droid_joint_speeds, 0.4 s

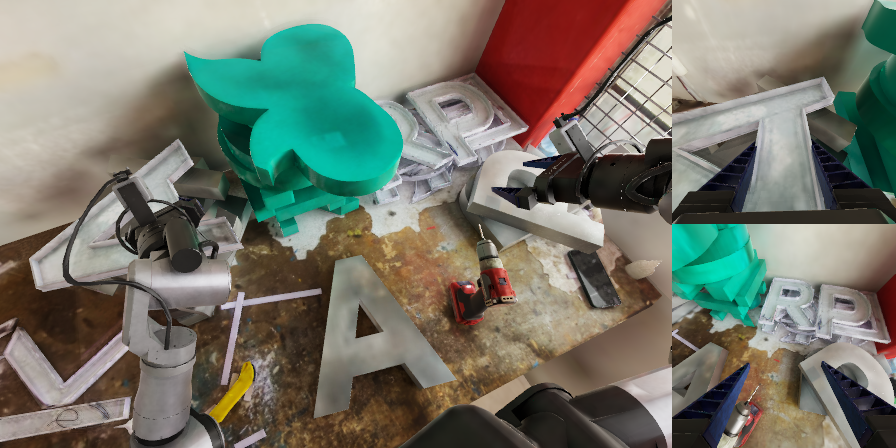R joints 45 -86 -87 -102 -108 76 -93, 362 -498 307, 77 8 -64, 10 -100 0, 103. L joints -86 35 -26 -71 24 78 52, 691 143 289, 89 3 -45, 3 -100 0, 70. Camera 225 23 840, 40 -25 -88, -54 -84 0

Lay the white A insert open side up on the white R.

[0.00, 0.00, 0.00, 0.00, 0.00, 0.00, 0.00, 0.00, 0.33, 0.27, 0.20, -0.74, 0.33, 0.20, 0.11, 0.71]
